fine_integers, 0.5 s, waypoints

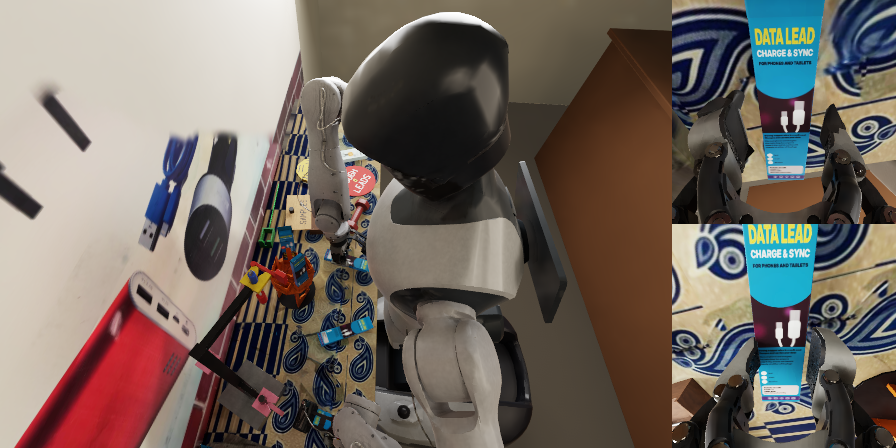R 192 -183 33, -17 6 -98, 22 98 2, 41. L 165 312 13, 15 -4 -99, -26 -97 0, 60. Camera 168 380 1055, 5 -57 -82, -100 -9 0
19227,-18348,3315,-3215,-29442,-614,4114,16525,31165,1278,30866,-4082,2411,5952

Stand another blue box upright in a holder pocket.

21018,-17722,10162,-8190,-26768,-7534,0,16519,31180,1262,30854,-4081,2411,6006
